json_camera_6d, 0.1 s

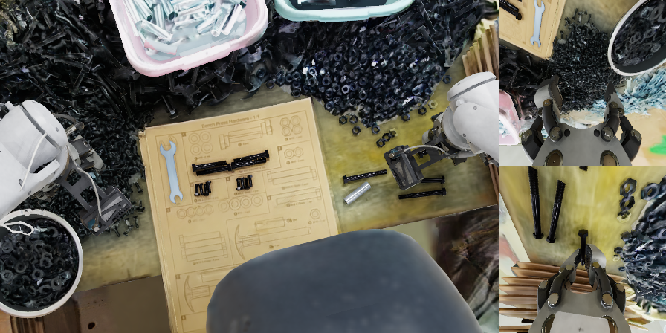R 336 -37 1240, 0 17 99, -42 -89 16, 8. L -281 15 1088, 0 16 99, -74 67 -11, 79. Camera 1242, 0 -16 -99
{"right": {"position": [0.336, -0.037, 1.240], "rotation": [-0.907, 0.415, -0.068, -0.421, -0.894, 0.155], "gripper": 0.008}, "left": {"position": [-0.281, 0.015, 1.088], "rotation": [0.674, 0.729, -0.120, -0.739, 0.665, -0.109], "gripper": 0.079}}

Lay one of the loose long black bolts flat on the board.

{"right": {"position": [0.337, -0.042, 1.225], "rotation": [-0.908, 0.413, -0.066, -0.418, -0.896, 0.149], "gripper": 0.000}, "left": {"position": [-0.281, 0.016, 1.088], "rotation": [0.673, 0.730, -0.119, -0.739, 0.664, -0.109], "gripper": 0.080}}
